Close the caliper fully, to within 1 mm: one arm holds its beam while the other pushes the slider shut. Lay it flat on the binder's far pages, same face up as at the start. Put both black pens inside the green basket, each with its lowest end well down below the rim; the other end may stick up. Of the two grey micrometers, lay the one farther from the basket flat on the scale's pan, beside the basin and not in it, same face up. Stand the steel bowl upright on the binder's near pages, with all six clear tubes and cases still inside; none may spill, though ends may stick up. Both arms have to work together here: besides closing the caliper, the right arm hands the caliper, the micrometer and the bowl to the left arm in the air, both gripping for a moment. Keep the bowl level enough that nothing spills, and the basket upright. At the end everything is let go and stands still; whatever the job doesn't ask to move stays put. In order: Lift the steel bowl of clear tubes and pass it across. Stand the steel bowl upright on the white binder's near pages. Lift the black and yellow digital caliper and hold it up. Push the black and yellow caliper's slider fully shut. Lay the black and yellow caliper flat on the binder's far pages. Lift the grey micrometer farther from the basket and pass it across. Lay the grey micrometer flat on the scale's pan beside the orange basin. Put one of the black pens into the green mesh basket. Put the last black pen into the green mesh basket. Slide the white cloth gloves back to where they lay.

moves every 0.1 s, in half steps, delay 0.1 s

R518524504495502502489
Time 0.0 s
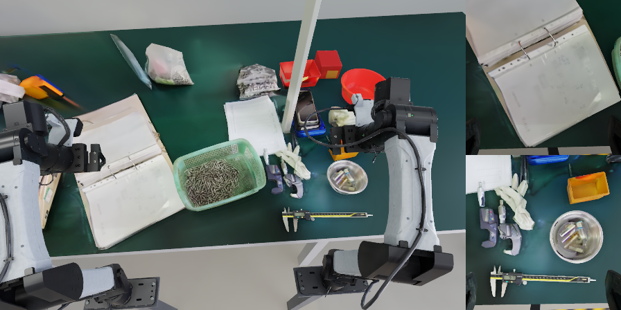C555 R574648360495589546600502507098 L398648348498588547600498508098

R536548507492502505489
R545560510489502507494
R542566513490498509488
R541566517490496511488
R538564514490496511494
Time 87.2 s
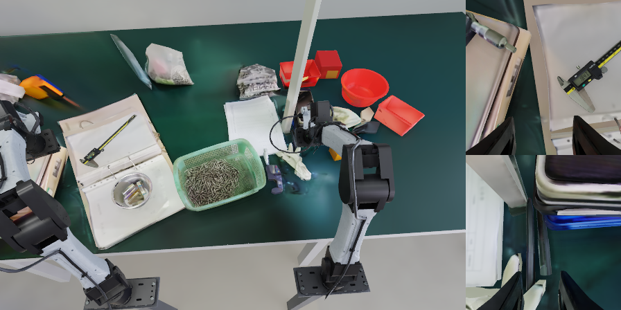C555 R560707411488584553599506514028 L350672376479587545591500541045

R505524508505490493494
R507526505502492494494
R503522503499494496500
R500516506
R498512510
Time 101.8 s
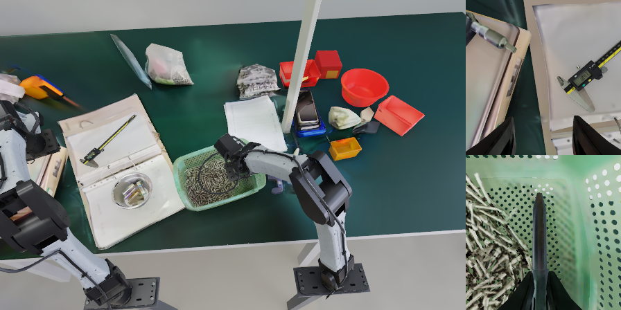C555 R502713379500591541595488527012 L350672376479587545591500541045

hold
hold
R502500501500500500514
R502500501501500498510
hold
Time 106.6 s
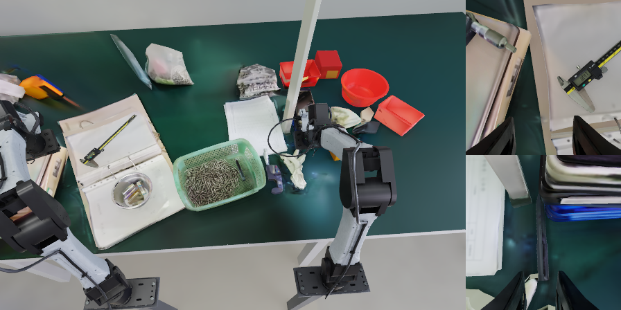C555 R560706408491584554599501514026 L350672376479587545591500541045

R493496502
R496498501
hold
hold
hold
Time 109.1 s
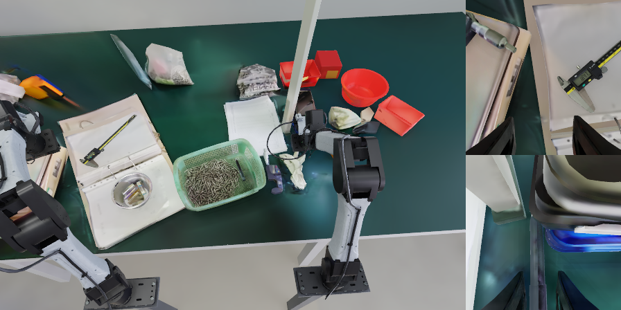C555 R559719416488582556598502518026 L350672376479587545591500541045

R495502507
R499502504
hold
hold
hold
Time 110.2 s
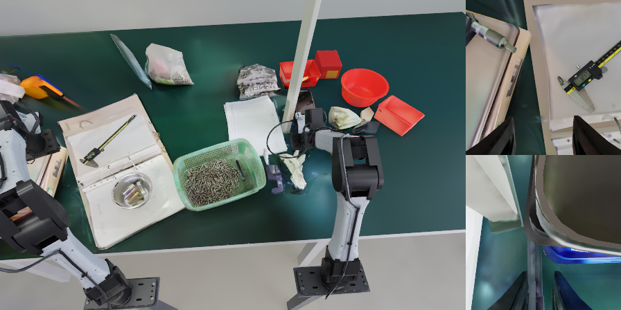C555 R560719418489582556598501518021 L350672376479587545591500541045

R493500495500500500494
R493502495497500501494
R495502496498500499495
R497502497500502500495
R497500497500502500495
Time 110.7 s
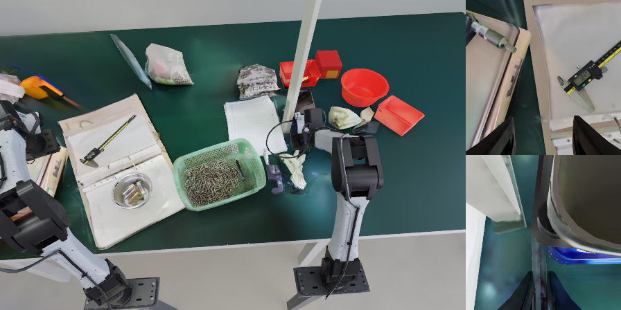C555 R559719418489582556598501518012 L350672376479587545591500541045

R498502495497502501495
R497502497499500502507
R497500497
R497492497
R494484498
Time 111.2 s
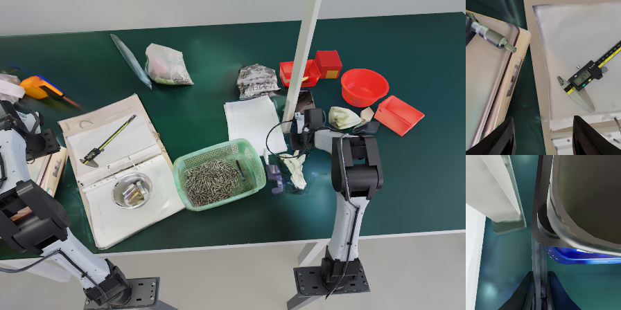C555 R559719418489582556598501517011 L350672376479587545591500541045

R492474497
R490462498
R491450497
R490440498
R495424502508500501500
R499410508511500500500
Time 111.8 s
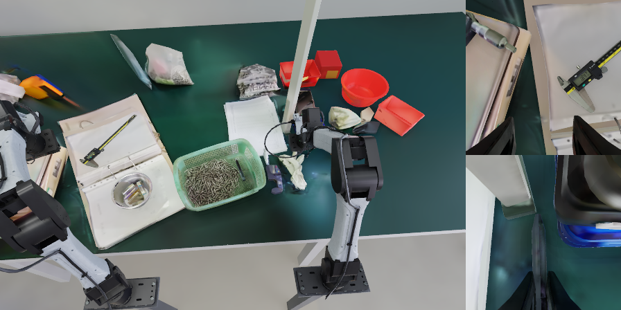C555 R557719414489586551598502518012 L350672376479587545591500541045

R502376505515500501500
R505346504521500501500
R505356515525500501500
R505354491527500501500
R506364453519500500500
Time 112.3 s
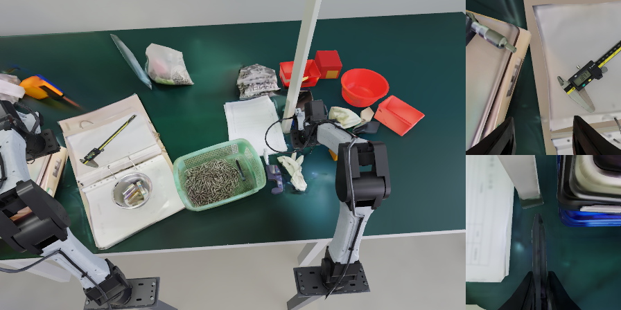C555 R557707410489586549598503518012 L350672376479587545591500541045

R482386438515502499500
R456410446513502498500
R439440450507504498500
R464466464503506499500
R467468473505510498500
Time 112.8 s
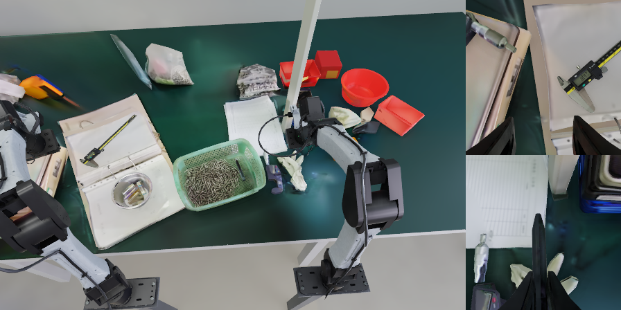C555 R548693399488585551598502520012 L350672376479587545591500541045

R458466476508510496500
R439466469506508496500
R456464475507508498500
R460462481509512499500
R456458482509514499500
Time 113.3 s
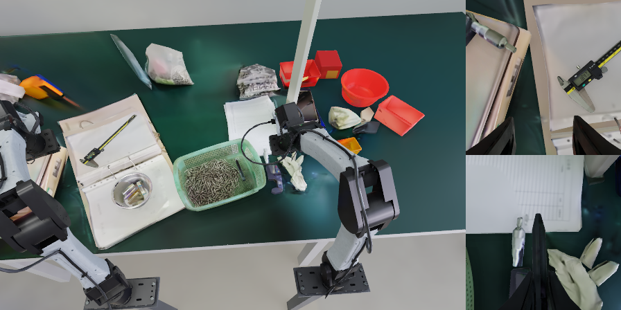C555 R535694392491588547598500520012 L350672376479587545591500541045

R438456477509512499500
R451452493513510500500
R451450501515512501500
R448458496511512500500
R435464491509512499500
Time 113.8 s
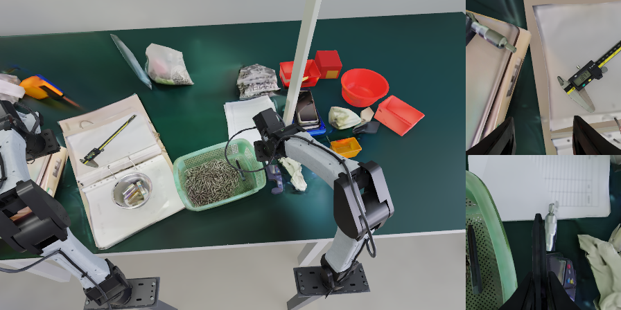C555 R523692385494589546598497518012 L350672376479587545591500541045

R448470498508510501500
R458470504508512501500
R466468505508512501500
R464468506508510501500
R468468507509508503500
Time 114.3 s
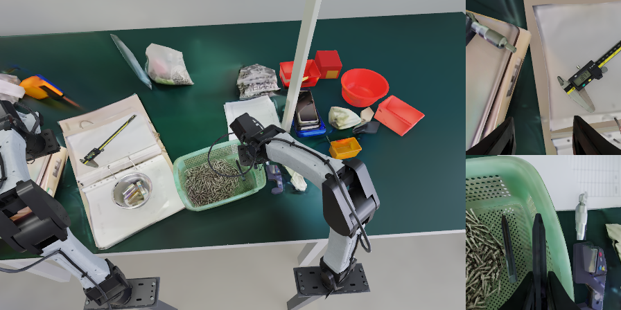C555 R512692380497590544599495516012 L350672376479587545591500541045

R475470510509508503500
R481470510509508503500
R483470511509506503500
R485470512510506502500
R485472512508506501500
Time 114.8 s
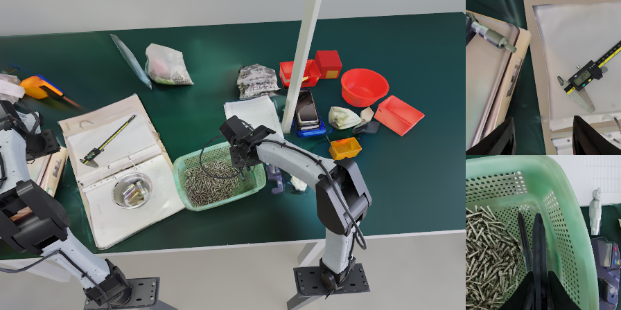C555 R506692378499590544599495514012 L350672376479587545591500541045

R484472514508504501500
R488472515509504503500
R494472517509504503500
R498472516509504503500
R498472518509504503500
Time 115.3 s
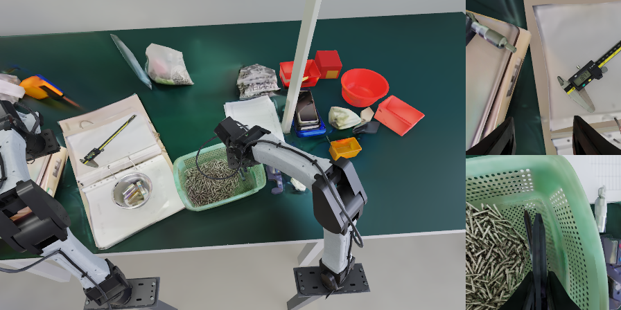C555 R504692377499590544599494513012 L350672376479587545591500541045

R498472516509502503500
R498472516509502503500
R500478513508502503500
R500482511
R502486507
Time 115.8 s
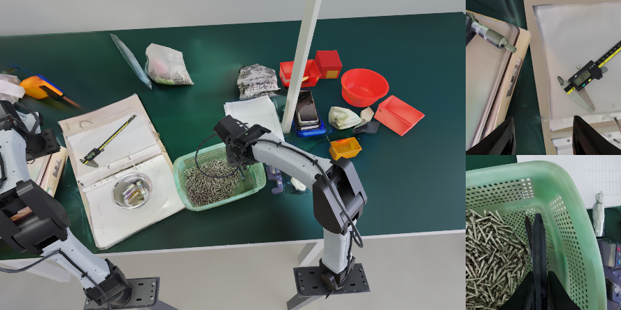C555 R504690379499589546599494512012 L350672376479587545591500541045

R501490504
R501492503
R501492503
R501494503
R499494502
R499494502
R500494500
R500494500
R500494500
R500494500
R500494500
R498496499
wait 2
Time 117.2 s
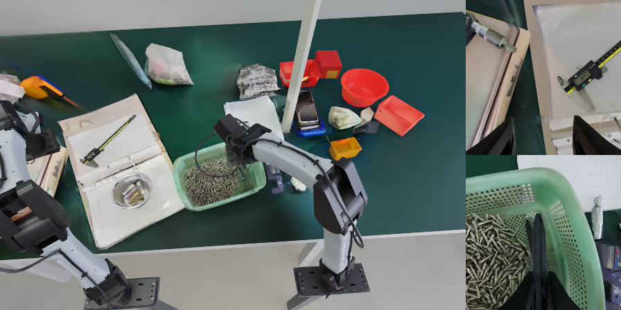C555 R503689379499588547599495512012 L350672376479587545591501541045

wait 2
R499530502
R501560503
R508572495496500494500
R519594483489498490500
R515596488489498490500
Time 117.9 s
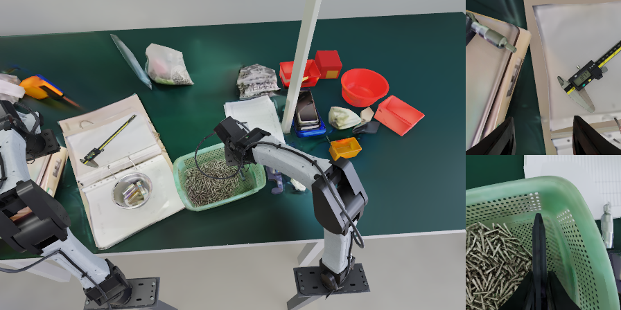C555 R501691381495586551599499512012 L350672376479587545591501541045

R516604485488498487500
R517592483488498487500
R519596482486498486500
R519594482486498486500
R519592482484498486500
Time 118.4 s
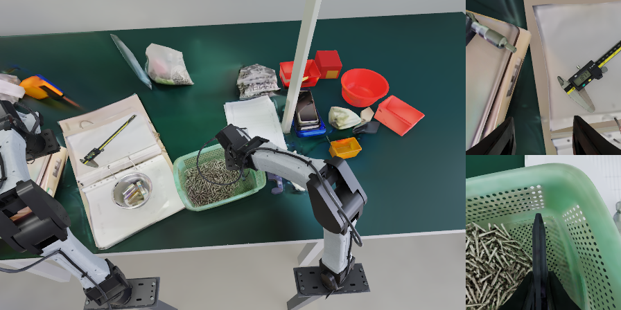C555 R501698382493584553599500512012 L350672376479587545591501541045

R519590482484498486500
R519578482486498486500
R519576482486498486500
R519576482486498486500
R519580482486498486500
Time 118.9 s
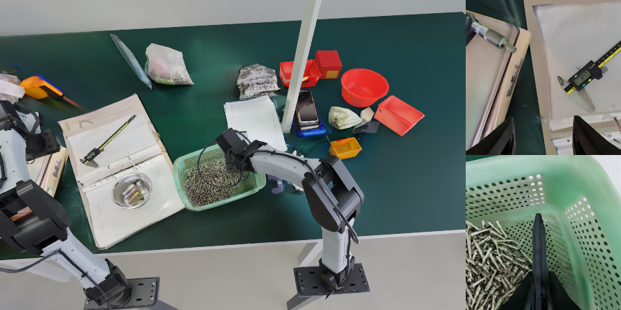C555 R500702382494585553599500512012 L350672376479587545591501541046

R522584480484498486500
R523580478484498486500
R522572480486498486500
R520566480486498486500
R522564480486498486500
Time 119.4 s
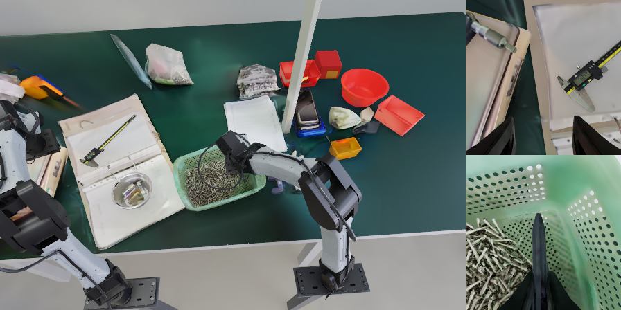C555 R500705382494585553599500512012 L350672376479587545591501541046

R522564480486498486500
R520562480486498486500
R517552483489498490500
R512528491494500494500
R505508498
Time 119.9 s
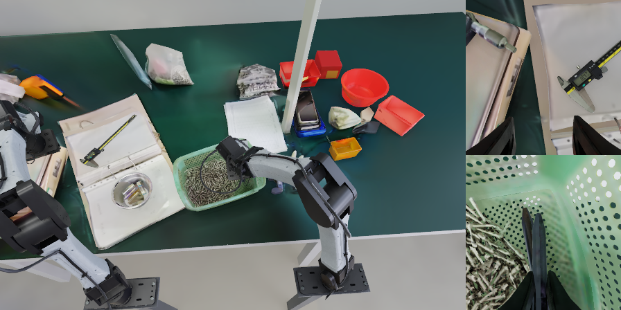C555 R503712380498588548599495513012 L350672376479587545591501541046

hold
hold
hold
R500500500500500500514
R500500500500500500509
hold
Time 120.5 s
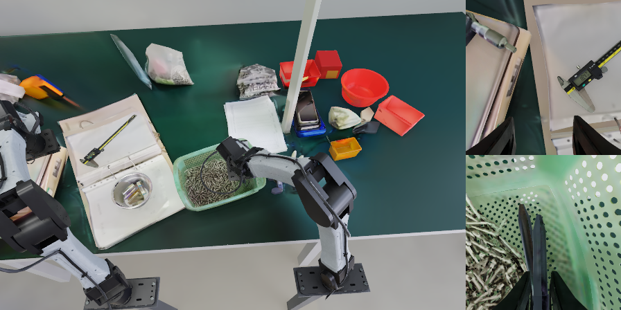C555 R503713380499588548599494513019 L350672376479587545591501541046

hold
hold
hold
hold
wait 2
R500478500
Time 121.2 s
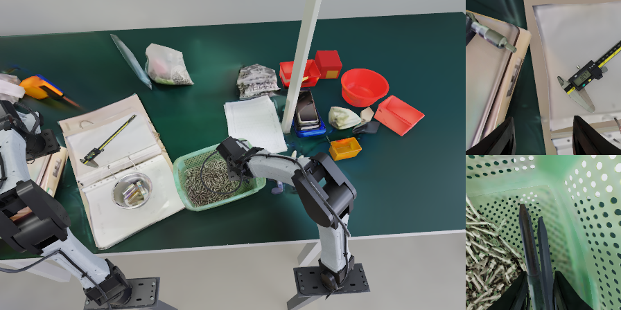C555 R503713380499588548599494513021 L350672376479587545591501541046

R500456500
R497414503
R488372510506500506500
R497342514510498512505
R509326512512496515505
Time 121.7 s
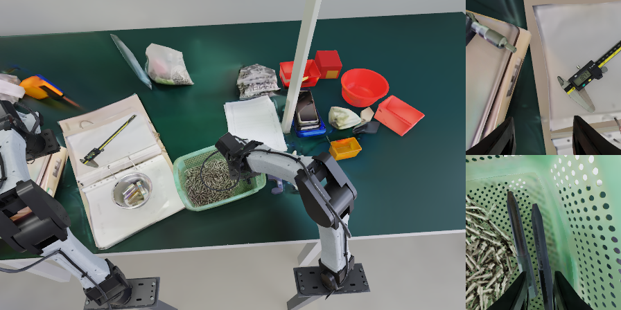C555 R506707377505591541598489514022 L350672376479587545591501541046

R535362502505492515511
R553404496501490515508
R565442485494486511500
R572466473489482507511
R572480466485480505511
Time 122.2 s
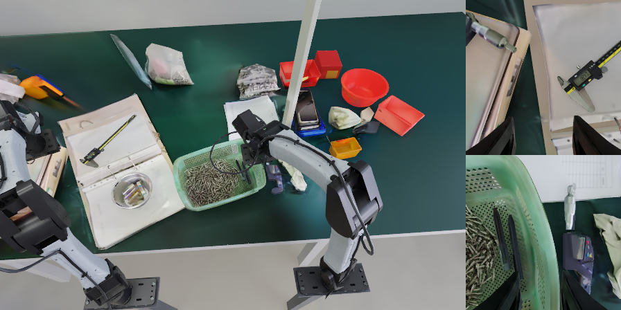C555 R517689378500592540599493515035 L350672376479587545591501541046

R572482465485480505506
R572482466487478506510
R570482466488478509510
R570484466488478509505
R540484472493480508500
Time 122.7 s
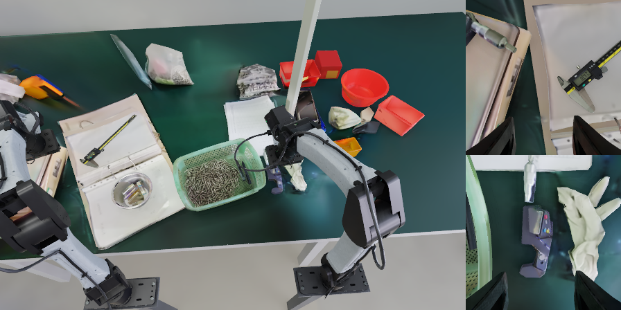C555 R536688373498596529597495522052 L350672376479587545591501541046

R537498475495482507510
R543512475495484507510
R556518476496486505505
R535506485500488506500
R520506490504488506508
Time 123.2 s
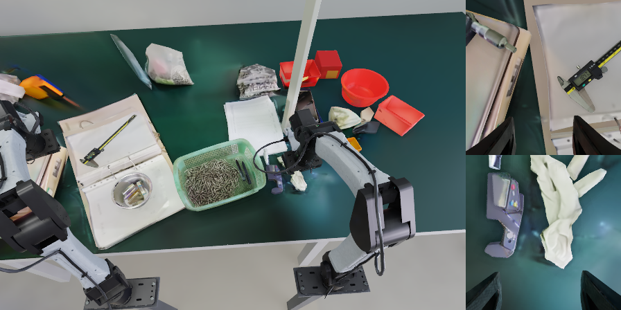C555 R549693368497598520596498527061 L350672376479587545591501541046

R513510494506490506508
R513514492504492506505
R511510493504494506500
R506504496506494506500
R503500497506496506500
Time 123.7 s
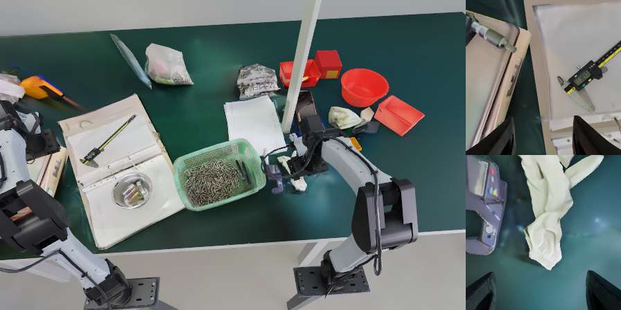C555 R553698368496598520595498530069 L350672376479587545591501541046

R501496496506496506500
R501496496506496506500
R501496498506496506500
R501496498506496506500
R498490499506498506500
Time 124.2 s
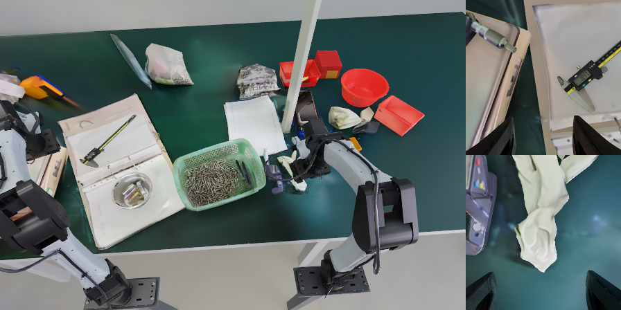C555 R556702367495598519595498531069 L350672376479587545591501541046

R494488498506498506500
R492486499506498506500
R492484499506498506500
R492484499507498505500
R491484501507498505500
R493486502507498505500
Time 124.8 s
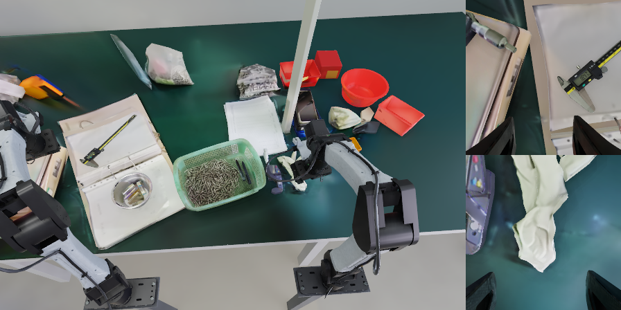C555 R556702367495598519595499531069 L350672376479587545591501541046

R494492500
R496498499
hold
hold
hold
